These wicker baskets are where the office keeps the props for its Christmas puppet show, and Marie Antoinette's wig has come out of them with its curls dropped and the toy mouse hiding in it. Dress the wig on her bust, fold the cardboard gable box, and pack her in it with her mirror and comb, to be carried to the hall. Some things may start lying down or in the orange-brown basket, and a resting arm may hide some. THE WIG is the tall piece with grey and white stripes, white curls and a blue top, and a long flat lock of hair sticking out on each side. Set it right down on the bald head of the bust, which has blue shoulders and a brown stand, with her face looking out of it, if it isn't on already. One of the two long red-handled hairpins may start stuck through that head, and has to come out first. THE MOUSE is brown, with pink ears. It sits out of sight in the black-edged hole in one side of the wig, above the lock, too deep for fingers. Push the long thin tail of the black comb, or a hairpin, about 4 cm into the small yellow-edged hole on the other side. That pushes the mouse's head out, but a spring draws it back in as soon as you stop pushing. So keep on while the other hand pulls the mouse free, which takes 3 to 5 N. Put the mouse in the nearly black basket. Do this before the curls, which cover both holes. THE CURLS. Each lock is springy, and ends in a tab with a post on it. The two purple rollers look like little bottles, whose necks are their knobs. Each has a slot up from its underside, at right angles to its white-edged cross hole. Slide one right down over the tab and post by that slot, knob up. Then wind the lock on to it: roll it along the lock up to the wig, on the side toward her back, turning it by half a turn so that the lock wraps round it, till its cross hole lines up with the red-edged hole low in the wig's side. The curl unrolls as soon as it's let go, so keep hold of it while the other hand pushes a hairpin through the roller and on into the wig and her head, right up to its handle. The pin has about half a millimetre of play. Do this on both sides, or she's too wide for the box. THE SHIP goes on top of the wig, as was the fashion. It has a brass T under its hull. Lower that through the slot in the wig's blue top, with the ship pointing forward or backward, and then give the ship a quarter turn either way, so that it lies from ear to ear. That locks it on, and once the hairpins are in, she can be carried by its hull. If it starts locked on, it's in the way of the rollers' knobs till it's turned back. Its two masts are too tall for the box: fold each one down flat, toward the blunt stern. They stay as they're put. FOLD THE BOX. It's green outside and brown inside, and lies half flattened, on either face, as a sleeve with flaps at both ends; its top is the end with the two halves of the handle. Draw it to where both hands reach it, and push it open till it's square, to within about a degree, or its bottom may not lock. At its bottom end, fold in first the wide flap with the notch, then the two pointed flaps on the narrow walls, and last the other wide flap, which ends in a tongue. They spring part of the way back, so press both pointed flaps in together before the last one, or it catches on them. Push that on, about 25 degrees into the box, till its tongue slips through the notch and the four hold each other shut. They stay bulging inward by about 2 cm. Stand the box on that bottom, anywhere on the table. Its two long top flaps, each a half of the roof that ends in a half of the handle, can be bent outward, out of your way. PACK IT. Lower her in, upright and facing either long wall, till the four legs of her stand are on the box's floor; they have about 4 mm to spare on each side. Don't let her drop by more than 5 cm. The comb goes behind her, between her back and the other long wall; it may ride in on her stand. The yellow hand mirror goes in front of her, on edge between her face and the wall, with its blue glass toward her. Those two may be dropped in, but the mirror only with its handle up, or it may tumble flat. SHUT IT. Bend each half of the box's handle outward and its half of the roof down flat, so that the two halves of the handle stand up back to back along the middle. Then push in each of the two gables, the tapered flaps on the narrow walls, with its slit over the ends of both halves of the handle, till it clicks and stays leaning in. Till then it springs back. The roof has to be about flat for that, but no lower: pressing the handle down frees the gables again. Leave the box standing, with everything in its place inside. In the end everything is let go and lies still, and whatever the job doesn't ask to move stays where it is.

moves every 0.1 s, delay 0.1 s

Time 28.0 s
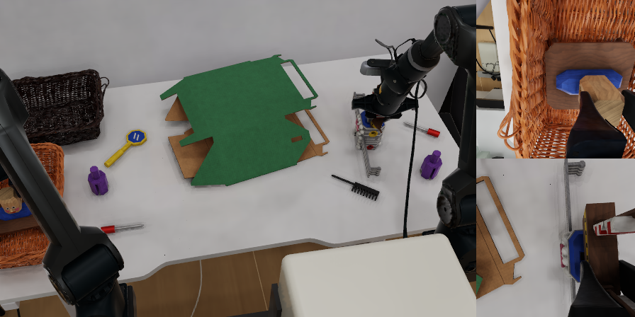C551 R587729465501593537600500499026 L382731410500600500597500525034

L504503497
L504503497
L504503497
L504503497
L504503497
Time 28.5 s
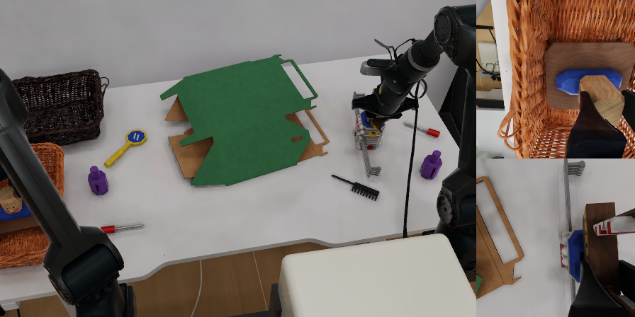C551 R587729466501593537600500499026 L382731410500600500597500525034

L504503497
L504502497
L504502497
R500477500 L502479499500499500490
R499454500501500500490 L501455500502499502490
R488442494502496500490 L505435497505498505490
R475440491503493501490 L506420498510496509490
R465453487503490501490 L512427498511497510490
R462466484503489501490 L519440498511498509490
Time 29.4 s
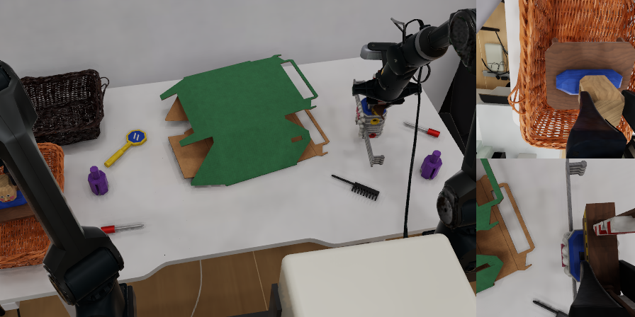C551 R583714463499593538600500503026 L385715408496600504596503526034

R462474483502489501490 L523450497510499508490
R474482486501492501490 L518464500507499506490
R474485485501492501490 L521468503508501506490
R470486483501491501490 L526469505509503506490
R465484480501489501490 L534467504510504506490
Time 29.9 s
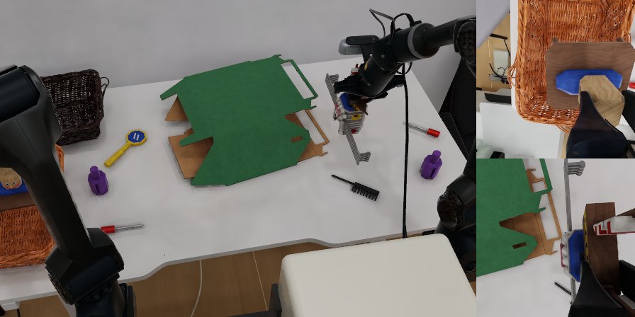C551 R569707457493592539598500518026 L394702405489599511596507527034

R472486485501492501490 L525472506509503506490
R473487485501492500490 L526476508509504505490
R470488483500491500490 L529479508509506505490
R465487481500489500490 L536479508509508504490
R472487486501491501490 L528481509508506503490
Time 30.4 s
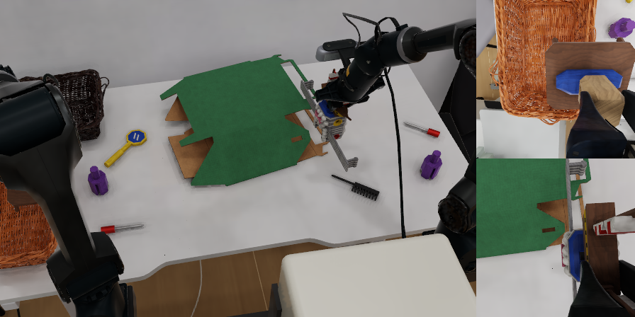C551 R557704449488592537595500531026 L408697403487598518598509520034

R470486488502491501490 L528483509508507503490
R467484487502491501490 L532485510509509502490
R461484485502489501490 L539486509509511502490
R469485489502492502490 L530486510508509502490
R469488489501492501490 L530487510508509501490
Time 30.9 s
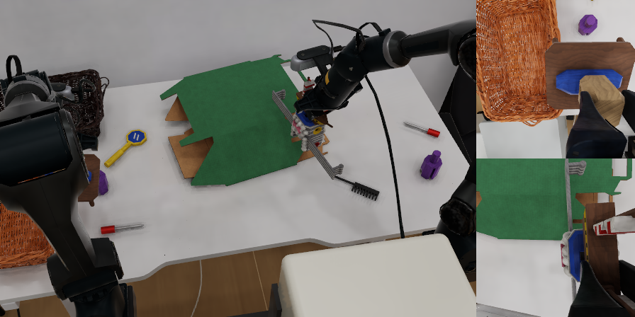C551 R544702442483592534589500545026 L423695403490597523599509506034

R467491486501491500490 L533487511508510501490
R462493483500490500490 L540488511508513500490
R470494487500492500490 L531489511508510500490
R470497487500492499490 L531490511507510499490
R467499486500492499490 L535492512507511499490
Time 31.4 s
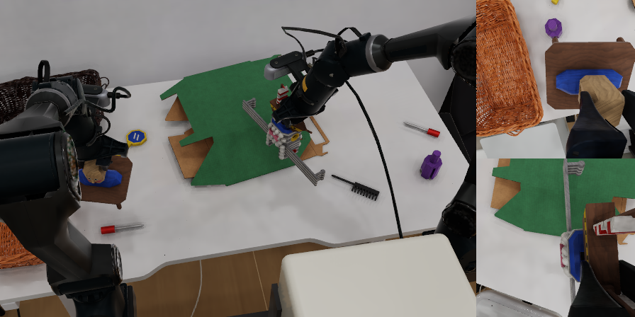C551 R531700436479593531583500556026 L437696403495596526599507491034

R461500483499491498490 L542493512506513498490
R469499487500493499490 L532492512506510498490
R483496494500496500490 L532495512505509498490
R494495500 L535500512503510498490
R497494502 L542505512501511498490
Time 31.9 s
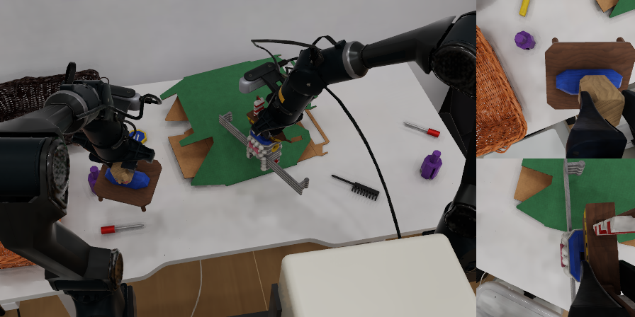C551 R521702430478593528577499564026 L451697403501596526596506474034

R497494503 L532503511501508498490
R497495503 L530507513499507499490
R497495503 L530512516498506499490
R498495502 L535516518497507499490
R498494502 L526508518500504499490
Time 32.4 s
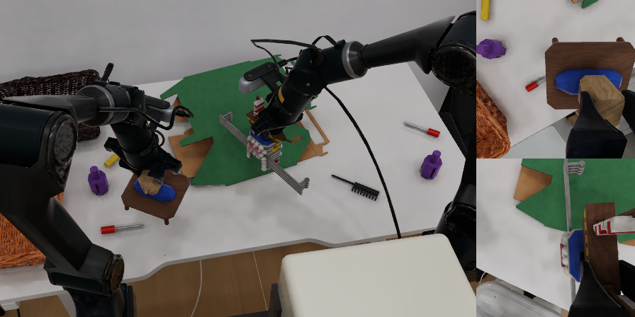C551 R521702430478593528577499563026 L463706403504599516592502461034

R498494502 L521512519499502499490
R498494502 L519519519497500500490
R498494502 L519526519495500501490
R497494502 L516529518495499501490
R498495502 L512528518497498501490
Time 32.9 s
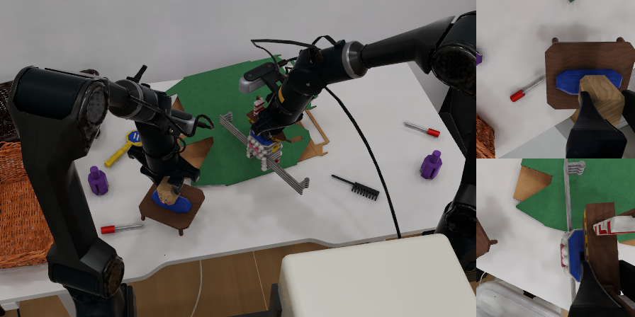C551 R521702430478593528577499563026 L469717405502600505591500458034

R498495502 L510524517498498501490
R498496501 L509516515
R498496501 L507511513
R499496501 L506508512503499499490
R499497501 L506507511503499499490
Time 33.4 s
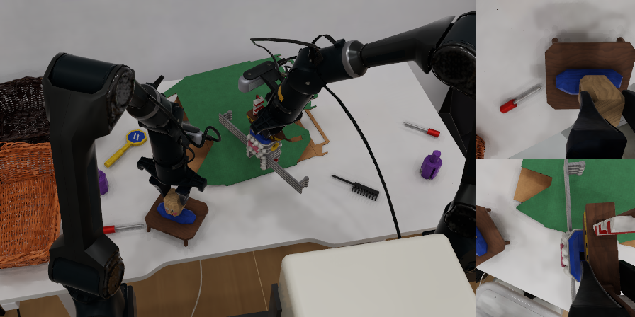C551 R521702431478593528577499563026 L471729407500600499591500459034

R499497501 L505505510
R499497501 L505503510
R499497501 L504502508
R499497501 L504502507502499499490
R499497501 L503502505
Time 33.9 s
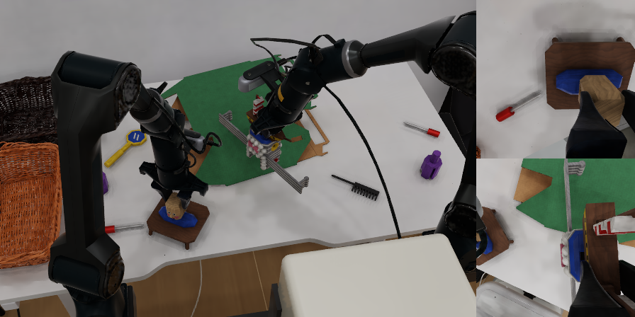C551 R521702431478593528577499563026 L471733407500600499592500460034

R499497501 L502501504500499500490
R499497501 L502501504
R500498501 L502500504
L502500504501499500526
L502500504501499500526
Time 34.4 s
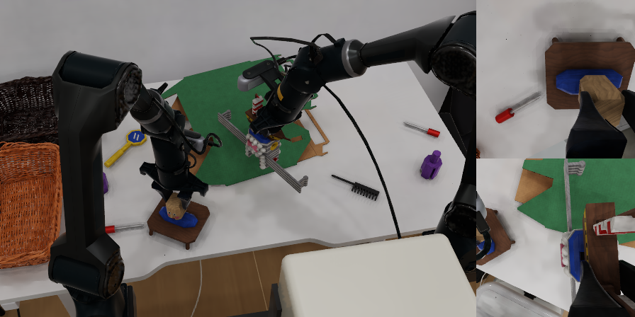C551 R520701431478593528577499564026 L471733407500600499592500460035

L502500504501499500522
L503499504
L503499504
L503498504
L503498504
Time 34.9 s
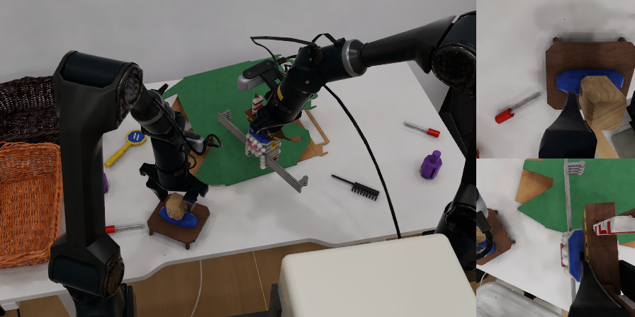C551 R520701431477593528577499564026 L471734407499600499592500460058

L503498504
L503498504
L503498504
L503498504
L503498504
L502498503
L501499502
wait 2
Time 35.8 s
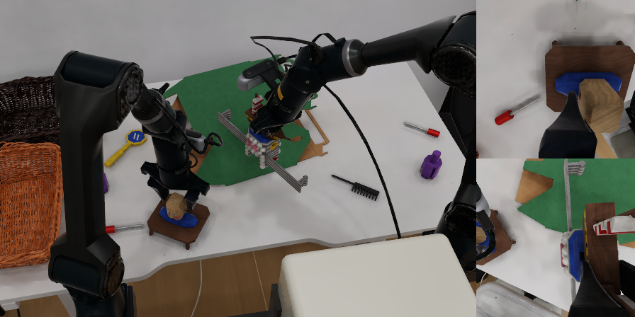C551 R520701431477593528577499564026 L472734408500600500592500461058

L500485500
L499470500500501499500
L498457500
L498467500
R486500492500496500490 L488473500499503497500
R473500485500493499490 L477476501498505494500
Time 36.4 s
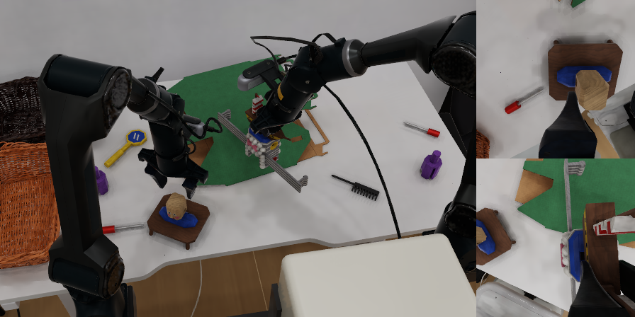C551 R520701431477593528577499564026 L471724409500600501591500459058

R465501481500491499490 L471474503498507492500
R461504478499489499490 L469473504501508490500
R462505477499489498490 L468474504503509489500
R464505478499489498490 L470476504504509488500
R463505477499489498490 L470477503506510488495
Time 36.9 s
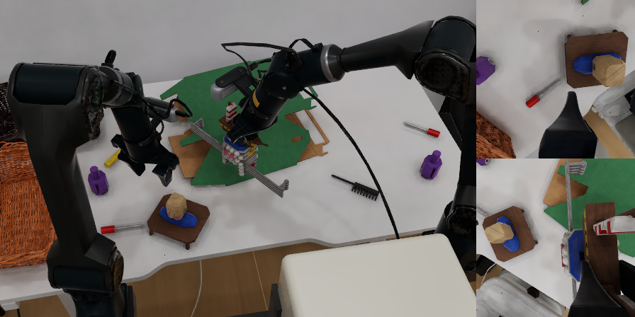C551 R506700424474593525568499573026 L459715411511599501587491451058

R462505477499489498490 L470477504508510488495
R464505477499489498490 L472477505509509489500
R463505477499489498490 L473477505511509490500
R463505476499489498490 L473477506513509491500
R464504477500489498490 L476478505513509491500
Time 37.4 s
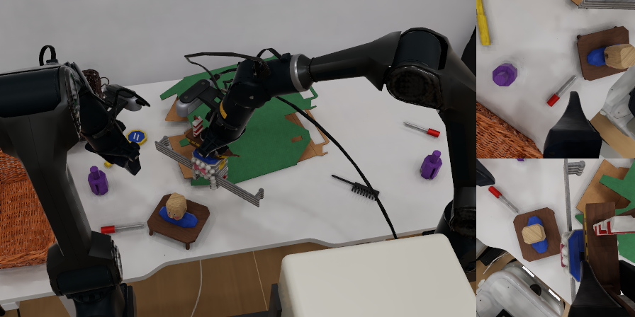C551 R491700416471594521557499582026 L446708413525596508579485440054

R465504477500489498490 L477479505514508493500
R467504478499490499490 L480481505513507494500
R471504481499491499490 L483482504512506495500
R476505483499492499490 L487484504511506496500
R485505488500495498490 L492487503508504497500
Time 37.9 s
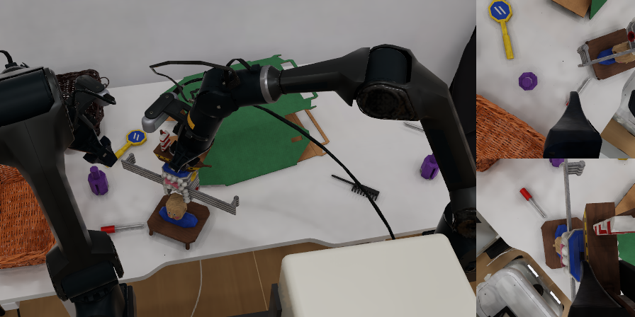C551 R477701409469594516545499589026 L437702415533592520571489431054

R492504492500497498490 L493488503508504497495
R497504496 L492488503508503497495
R499504498 L492488503509503497500
R499504498 L493488503508503498500
R499504498 L494488503508503498500
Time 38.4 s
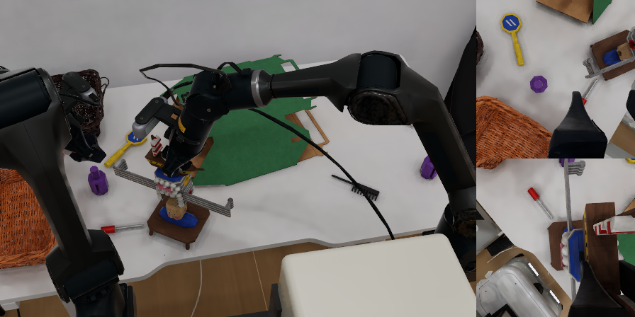C551 R474701407470594515542499591026 L433700415537589527568494427050

R499504498 L497490502506502498500
R499504498 L497490502506502498500
R499503498 L496490502506502498500
R499501498 L496490502506502498500
R499500498 L498491502505501499500
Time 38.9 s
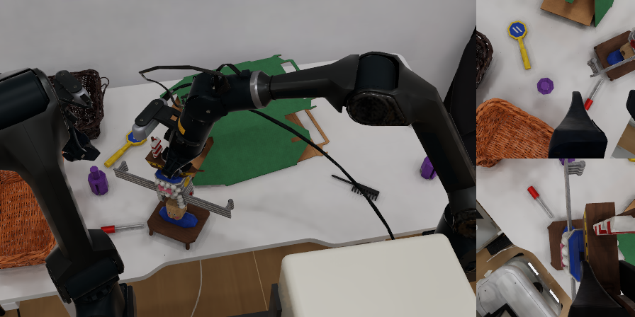C551 R474702407471594515542499591026 L430698416538587531566498425050

L500492502503500499500
L501493501
L501494501
L501494501
L501494501
L501494501
L501494501
L501494501
L501496501
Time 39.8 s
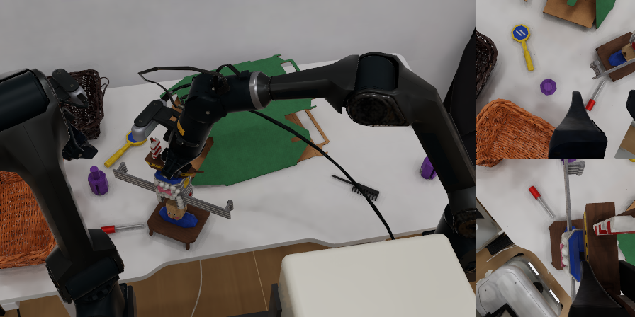C551 R474702406471594515542499591026 L430697416539586533565500424050

L501498500
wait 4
R499503500501499502490
R499506499501497503490
R499507499502497504490
R499507499502497503490
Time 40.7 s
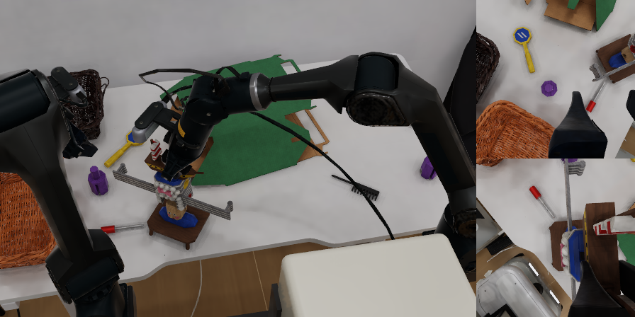C551 R474703406470594515541499591026 L430696416539586534565500424050

R499505500501499503490
R498503501
R498504501
R499506501
R500508501
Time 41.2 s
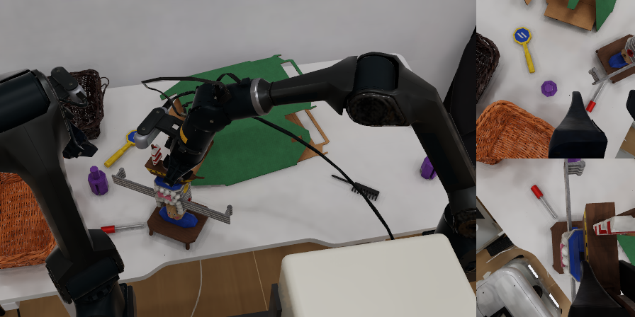C551 R474706405468593515540499592026 L430696416539586534565500424050

R500510501
R500511501
R500511502
R501511502
R501512502
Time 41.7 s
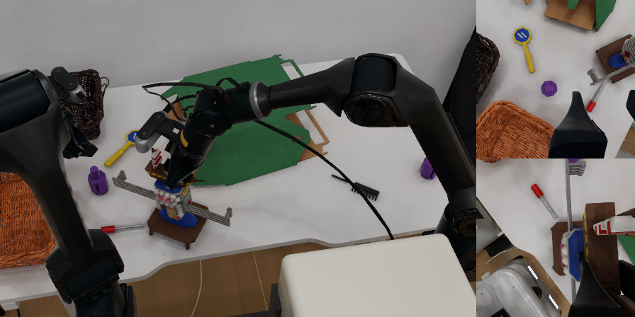C551 R474708405467593515539499592026 L430696416539586534565500424050

R500511502
R500511502
R500511502
R500511502
R501511502
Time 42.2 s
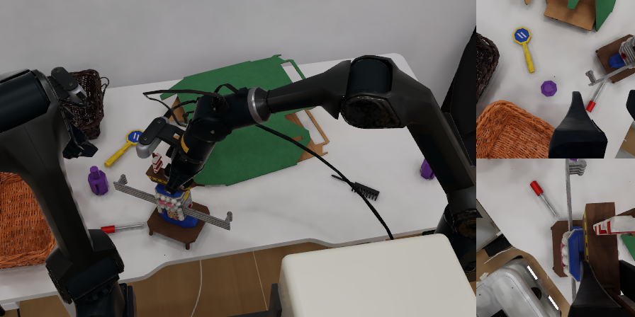C551 R474712405467593515539499592026 L430696416539586534565500424050

R501511503
R500510503
R500511503
R501512503
R501511503
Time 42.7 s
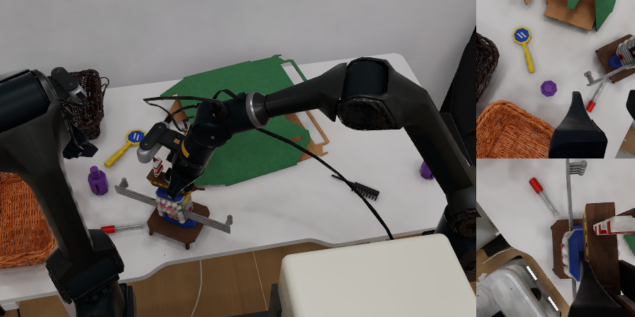C551 R474715405467593515539499592026 L430696416539586534565500424050

R501508503
R501506503
R501504502
R501504503
R501504503
R501504503
R501504503
R501504503
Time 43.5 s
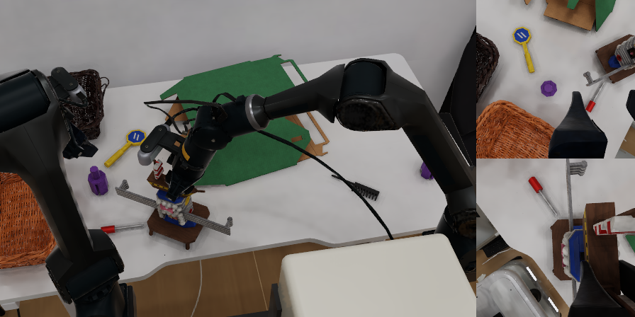C551 R474716405467593515539499592026 L430696416539586534565500424050

R501504502
R501503501
R501503501
R501503501
R501503501
R501503500
R501503500
R501503500
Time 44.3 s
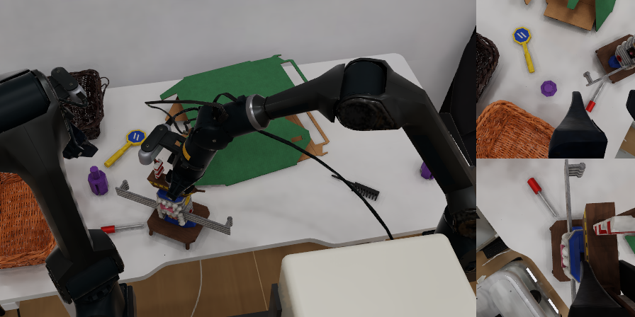C551 R474717406466593515539499592026 L430696416539586534565500424050

R501503500
R501502501
R501503501
R501503500
R501502500
R501503500
R501503501
R501503500
R501503500
R501503500500500500514
R501503500
R501502500500500500496
R503503500500500498487
R505504500500500497493
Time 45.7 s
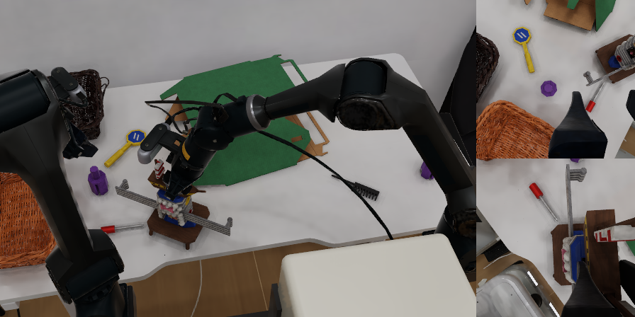C551 R473716406464592516539499592029 L430696416539586534565500424050

R505504500
R505504499499500497500
R505504499
R505504499499500497524 L509488498504504504500
R505504499499501497524 L517476496508508507500
R505504499499501497513 L519473496508509508500
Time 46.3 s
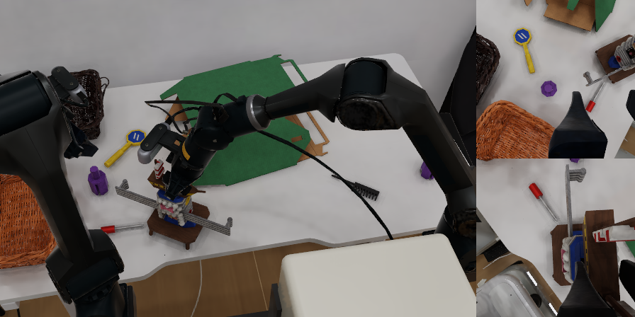C551 R473716406464592516539499592042 L431694416538585535565503424050

R513484496500500498500 L526472494509513510500
R521464493 L531472492509515512500
R524452492505496501500 L536477489509518512500
R522450492508492505500 L536482489508519511500
R516464493508492504500 L527490492505515508500
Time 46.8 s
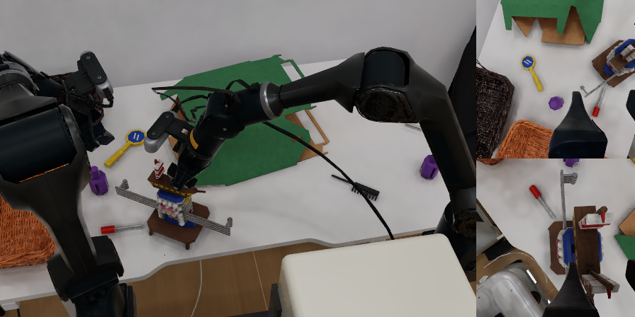C551 R477705405462591518538498592049 L443681413534585541547522415050

R520472497510491505500 L525496494503515507500
R526473501512490505500 L527499494502516507500
R527475502512490505500 L526501493502515506500
R530478506511491505500 L525503494501515506500
R535482510511493504500 L524505494500515505500
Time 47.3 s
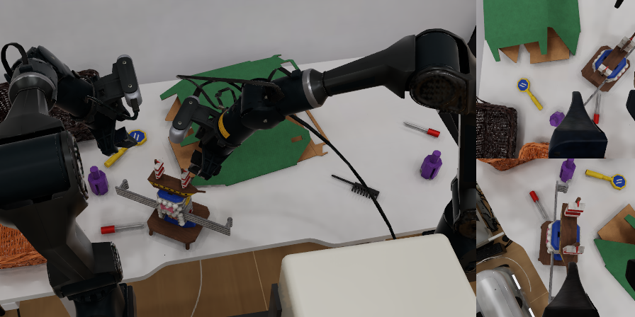C551 R486693405453585524527488595049 L456679409537586536526527407050

R540486512511493503500 L525507495500516505500
R529491510508496502500 L516505498500511504500
R529494510507497501500 L516508498499511504500
R533496512506498501500 L518512497498512505500
R540497514507498501500 L522514497497515505500
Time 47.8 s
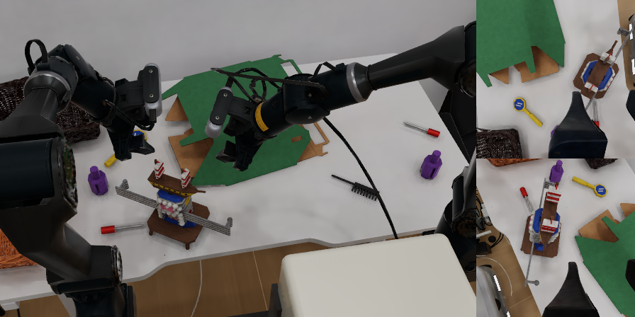C551 R499688409448580530521478595049 L465681406540588527507527404050

R530497511505499501500 L515512499498510504500
R530499511505499500500 L514514500497510504500
R533501512506500500500 L516516501497511504500
R541503515506500500500 L520520500495513504500
R530502511505501500500 L514514503497510504500
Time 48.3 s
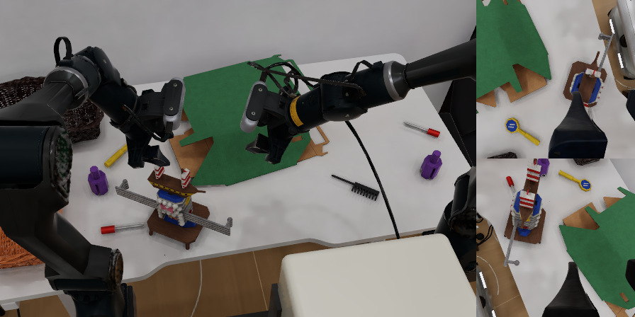C551 R513688414446576535521471593049 L473687403540590515490520403050

R530503511504502500500 L514516503497510504500
R533503512504503499500 L515520503496511505500
R540505515504504499500 L518525502494512505500
R531505511503503499500 L513519503496509504500
R530506511503503499500 L511518504497508504500
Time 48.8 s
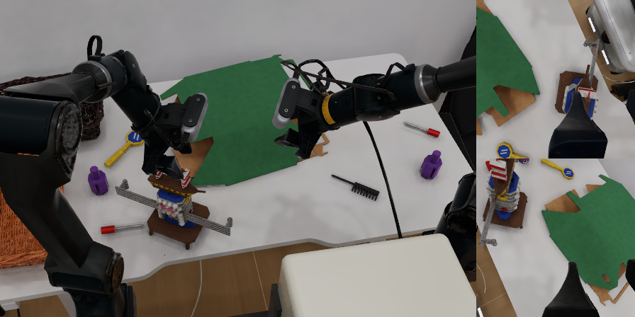C551 R527689420448574542525467591049 L480694401538593500475511404050

R533506512504504498500 L511519504496508504500
R540508515504506498500 L513522503495509504500
R530506511503504498500 L509517504497507503500
R530507511502505498500 L507512505499505503500
R533507513502507498500 L505510505500504503500
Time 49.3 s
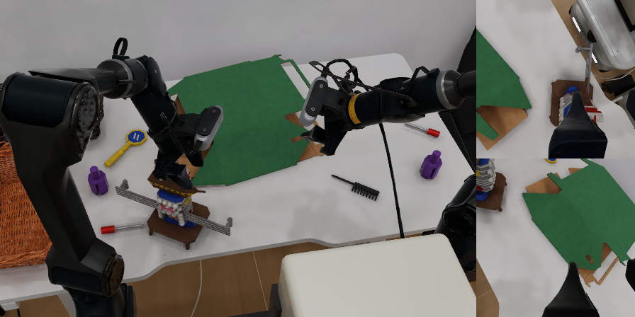C551 R539691425452573548530462588049 L484701400534593489466502406050

R540509515502509498500 L506510505500504502500
R530508510502506498500 L504508506500504502500
R530508510502506497496 L503505506501503502500
R533509512501507497500 L502503506
R540510514501510497500 L501502505
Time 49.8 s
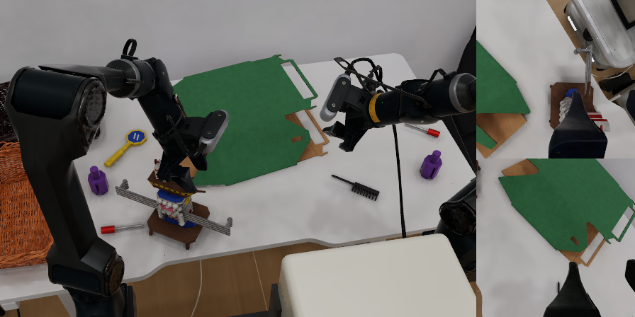C551 R552694430458573554539460583047 L485704400533594486463499407050

R530508509501507497500 L501502505
R530508509501507497500 L501502505
R533509512500508497500 L501502505
R540511514499511497500 L501502505
R529510509499508498500 L501502505
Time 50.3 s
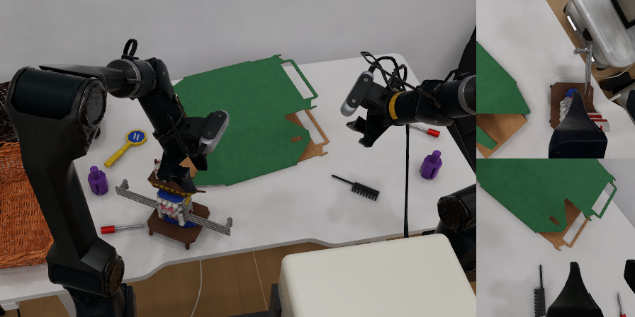C551 R566696436467573560548458577046 L485704400532594486462499407050

R529512508497508497500 L501502505
R533514510497508497500 L501502504
R540516512496511498500 L500501502
R528512508497508498500
R528512509497507499500
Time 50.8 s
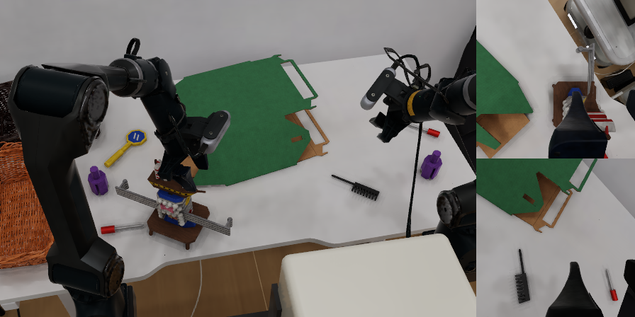C551 R580700441477575562557458571046 L485704401531594487461500408050

R532513512497508499500
R539514515496510499500
R528509512497506499500
R528510513498505499500
R531512515498506501500
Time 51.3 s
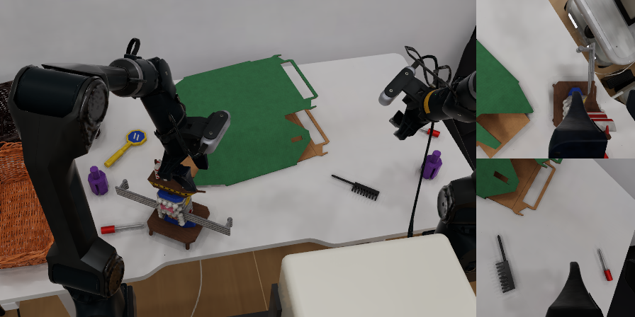C551 R592704445485578561564461566046 L485704401531594487461500408050

R537514518497507501500
R527510513498505500500
R527512513498504501500
R530515514498504502500
R537517517498504502500
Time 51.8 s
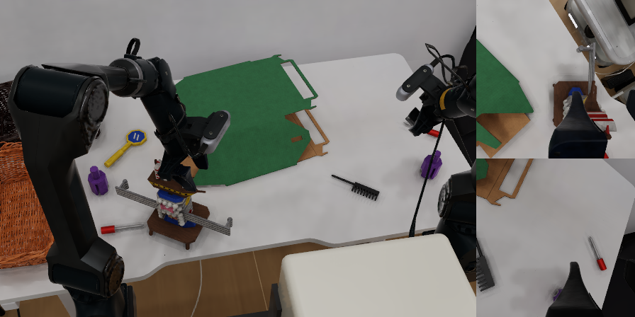C551 R604709450488579560570464561046 L485704401531594487461500408050

R526513512
R526514512498501501500
R528518514499500502500
R534521517499501503500
R525516511
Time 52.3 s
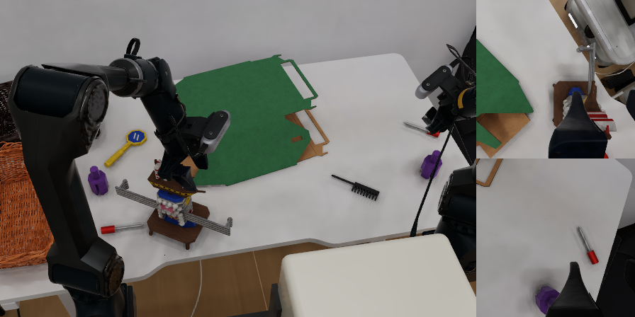C551 R616716456487580559574468560046 L485704401531594487461500408050

R524518511500499502495
R525522513500497503495
R530527516500496504500
R521520511500497502500
R517523510500496503500
